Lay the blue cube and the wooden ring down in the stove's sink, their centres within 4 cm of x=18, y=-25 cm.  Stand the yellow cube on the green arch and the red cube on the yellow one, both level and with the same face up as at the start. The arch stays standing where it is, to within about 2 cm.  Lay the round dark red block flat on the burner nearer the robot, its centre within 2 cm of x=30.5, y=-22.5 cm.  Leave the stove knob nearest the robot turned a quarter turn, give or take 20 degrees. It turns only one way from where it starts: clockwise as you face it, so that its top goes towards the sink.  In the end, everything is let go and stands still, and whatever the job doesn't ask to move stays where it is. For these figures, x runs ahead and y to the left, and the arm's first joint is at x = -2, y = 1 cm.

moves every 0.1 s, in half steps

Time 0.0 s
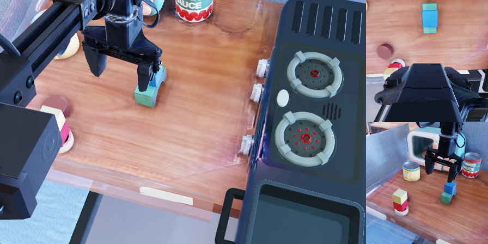C561 R480621332492599487407497535056

R505512514497498497500
R510516533495498495500
R521534542490498498500
R524536547492498500500
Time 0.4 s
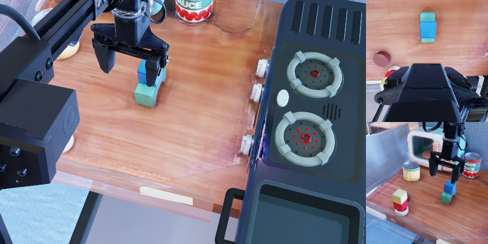C561 R482626338493598483406499535056

R519526533493498502500
R516522528
R513516530498498501500
R512516528
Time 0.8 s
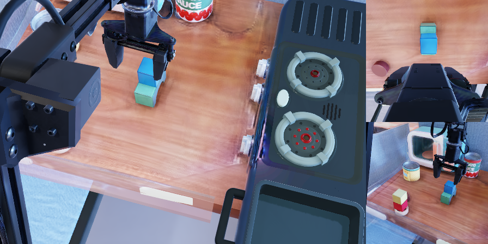C561 R484631343493598479406500534056

R511514523498498501500
R508510518
R508506518
R508506516500498500500
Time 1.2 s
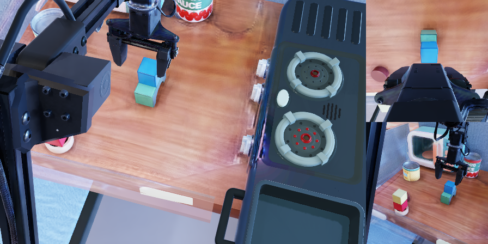C561 R484633346492597478405500533056

R508506516
R508506516498498501500
R509508514
R508504510
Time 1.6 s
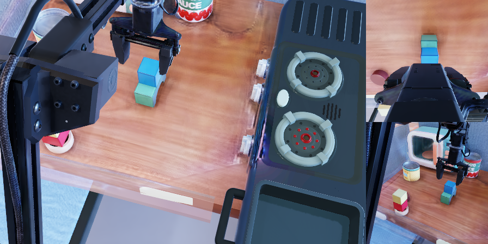C561 R485635348492597476405500532056

R507500506
R507496506
R507494506
R507494506
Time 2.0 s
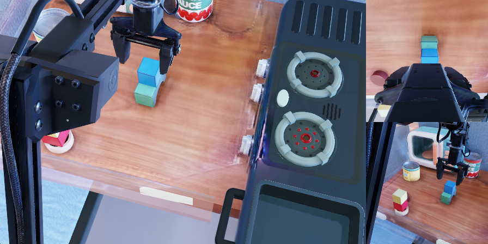C561 R485635348492597476405500531056

R505496503
hold
hold
hold
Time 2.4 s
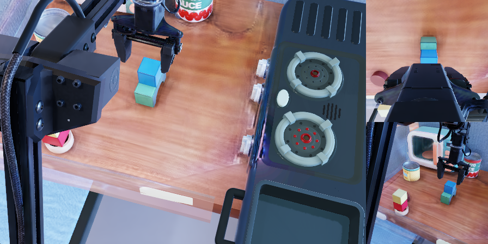C561 R486635348492597476405500532056

hold
R500518498500502500500
R503538497500506500500
R503544497500504500500
R503542497500500502500
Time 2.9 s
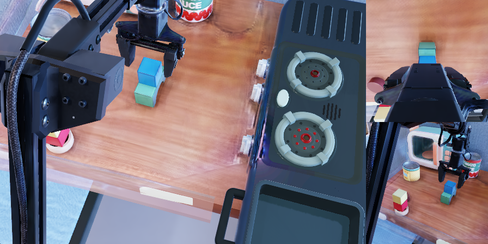C561 R487639349492597478405500532056

R501526496498500501460
R499510496498500501460
R497502497500500500460
R498502500500500500473
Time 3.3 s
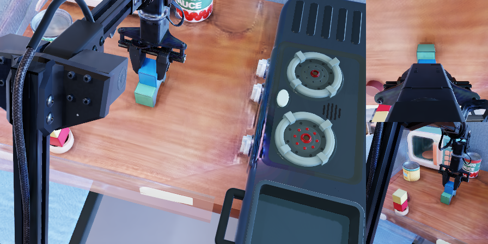C561 R487642349492597477405500532029

R499502498500500500473
R499502498500500500473
R502476499
R506452499502500499490
R508450500
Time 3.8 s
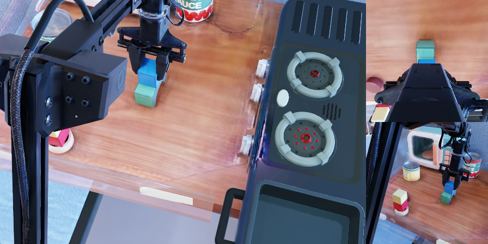C561 R487640348491597475405500532029

R511448498
R509470498
R503484503
R501490502
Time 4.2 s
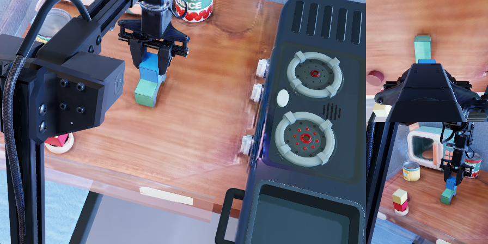C561 R488635347492597476405500533029

R503492503
R501492502
R501492502
R503494503
R501496502
hold
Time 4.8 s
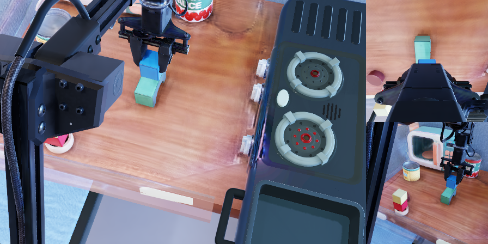C561 R488634347492597476405500532029

hold
hold
R512502484
R526506469
R539500456500502500490
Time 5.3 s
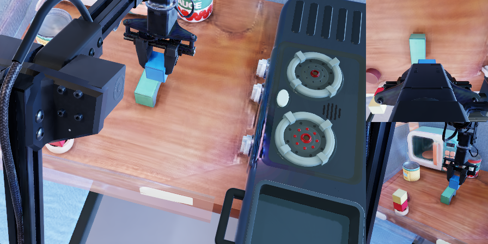C561 R491633344492597477405500531029

R549502444
R551498442498502501490
R549498444
R549500444498502500490
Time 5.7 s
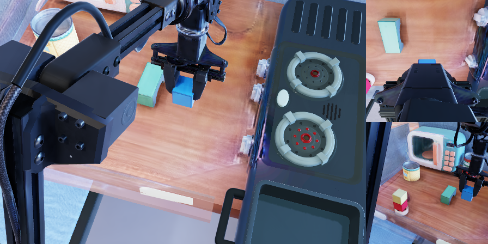C561 R501633333492597476405500531029

R547498441
R549498442498502500490
R549498442
R547500441498502501490
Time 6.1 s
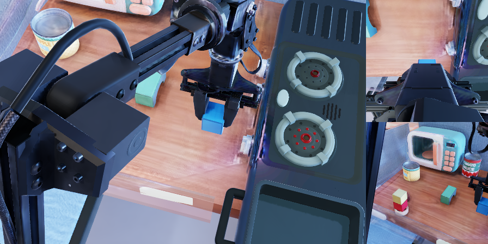C561 R511632323492596474405500530029

R547500441
R547500441
R548500439498502500490
R548500439
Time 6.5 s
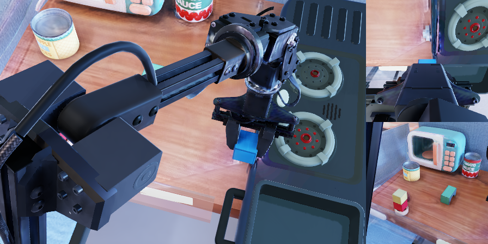C561 R520632311492596473404500529029

R548502439498502501490
R549502442
R552504445
R550506444498502500490
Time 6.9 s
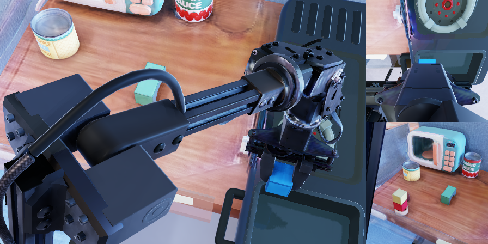C561 R530631300492596472404500529029

R549510442
R548522446497502503490
R546528454
R530526468
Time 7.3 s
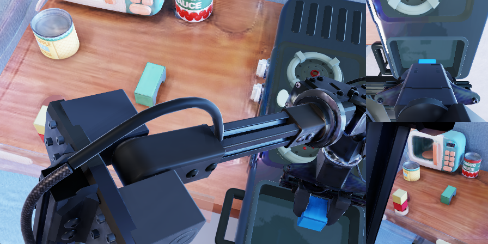C561 R538634291491595471404499529029

R519532482
R514536493
R514536495
R512532495
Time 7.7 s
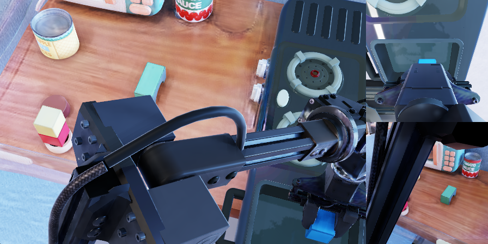C561 R541639289490595471404499529029

R507524496
R505522497
R504522499
R504524501
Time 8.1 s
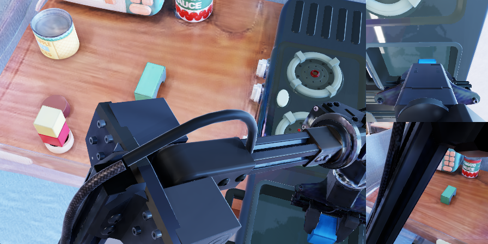C561 R542642288490595471404499529029

R504522501498500500490
R504522501
R502518500
R500512500
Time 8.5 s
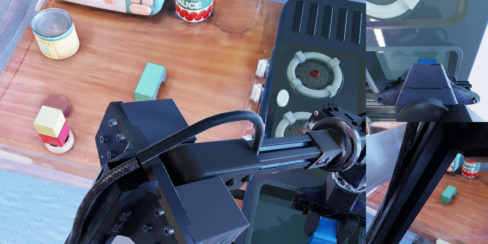C561 R543644288491595470404500528029

R500508500
R500506502
R500506502
R500506502
R500506502
hold
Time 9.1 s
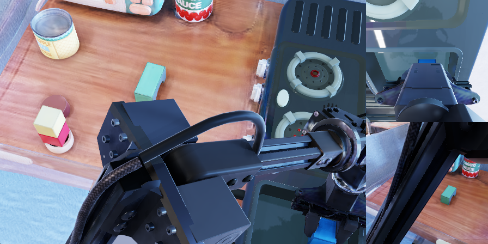C561 R543645288491595470404500528029

hold
hold
hold
R500500500500502500514
R500500500500502500507
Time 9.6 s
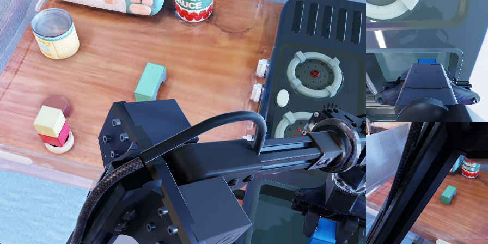C561 R543645288491595470404500529033

R500500500500500500505
hold
hold
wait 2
R499478504501500502500
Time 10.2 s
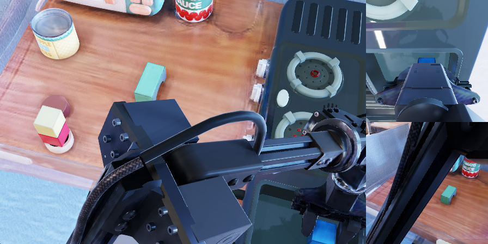C561 R543645288491595470404500529036

R498456510
R485442519502498500500
R471438526
R458450531507498498500
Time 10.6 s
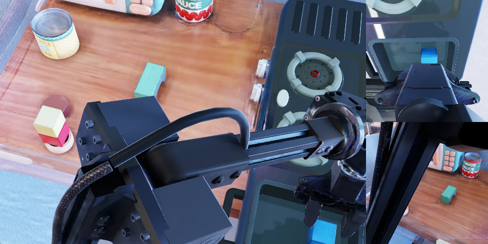C561 R542637289490595470405500530036

R443464540511496497500
R433478537509498498521
R428486532506498499521
R428490534509498498511
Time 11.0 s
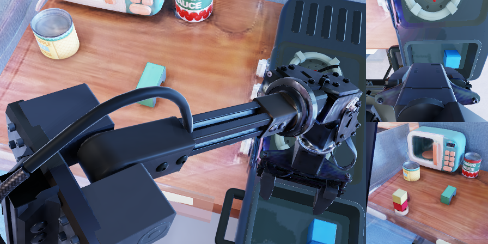C561 R530632296492596475405500530055

R428490534509498498500
R428492532509496498500
R428492532509496498500
R427494532508496500500
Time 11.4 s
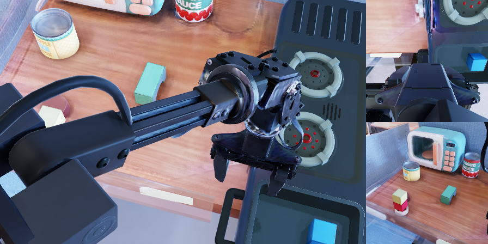C561 R517631302493598479405500530056

R427494532508496500500
R427494532506498499500
R425492531509496498500
R425494529509496498500
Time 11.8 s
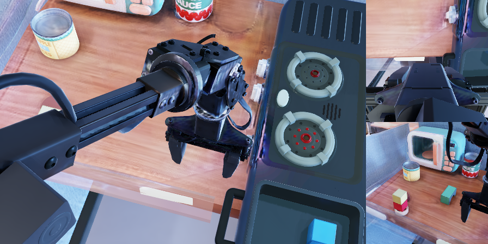C561 R504631307495599484405500531056

R425494529508496500500
R425494529508496500500
R425494529508496500500
R423494529508496500500
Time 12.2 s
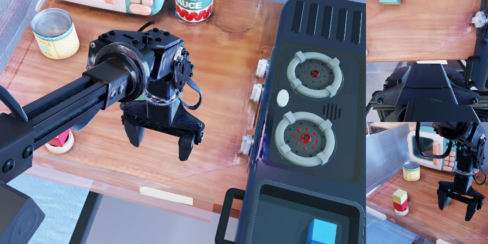C561 R490630313496599489405500532056

R423494529508496500500
R424494525506494499500
R424496525506494499500
R423498529506496501500
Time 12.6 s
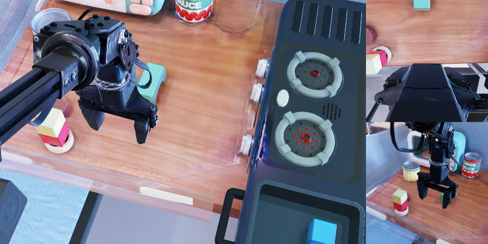C561 R477630319498600493405500532056

R423496531508496502500
R425496529506494499500
R430498524507494498500
R453498515504492499500
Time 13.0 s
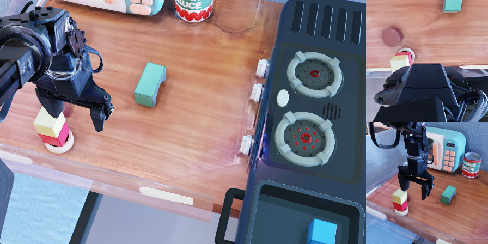C561 R464629323498600497405499531056

R460500511502494500500
R464502512
R463502510502496499500
R468502507
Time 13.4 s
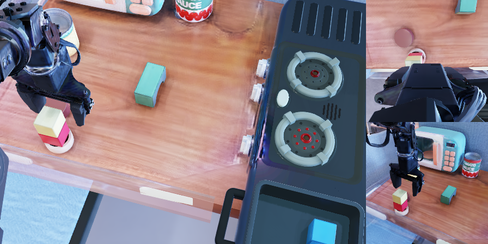C561 R458630325498600498405499531056

R476500507
R483504502
R486506499
R485508494
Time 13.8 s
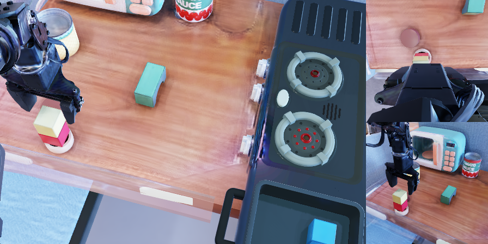C561 R455630326499600499405499530056

R483508494
R483510494
R489506495
R495504497
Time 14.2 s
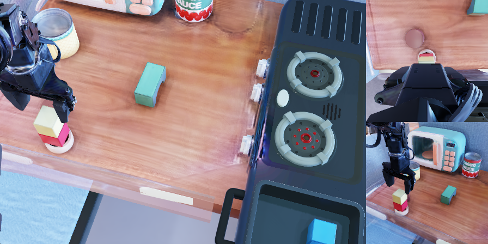C561 R453630326498600501405498530056

R497502497
R497502497
R497502497
R497502495
R499502496
hold
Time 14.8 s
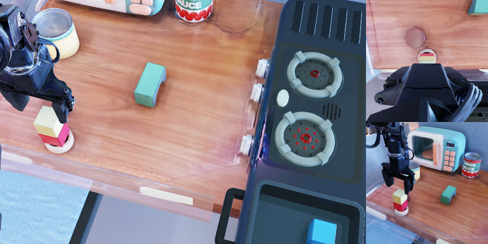C561 R453631326498600501404498530056

hold
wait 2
R500508500
R500520500498500500500
R501532496
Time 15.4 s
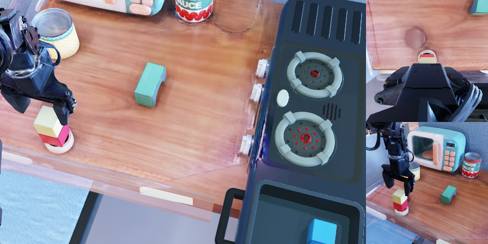C561 R453633326498600501404498529056

R499540494
R499534494
R499528494
R501514496498500500460
